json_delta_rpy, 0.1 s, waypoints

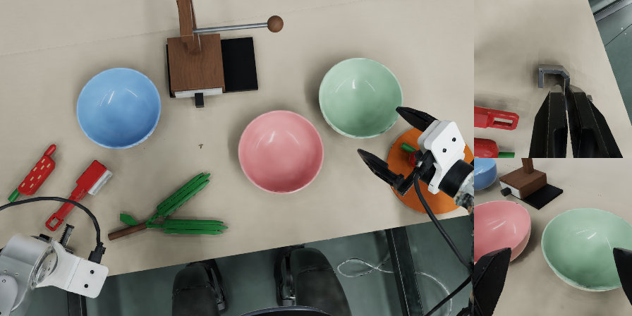R 288 -204 109, 70 60 -38, 63 -77 -7, 82. L 169 309 16, 2 13 -99, -89 45 4, 3. Camera 146 27 816, 19 -2 -98, -12 -99 0

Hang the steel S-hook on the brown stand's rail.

{"left": {"position": {"x": 8.6, "y": -4.3, "z": 31.7}, "rotation": {"roll": -1.4, "pitch": -1.8, "yaw": -0.4}, "grip": 0.00}}
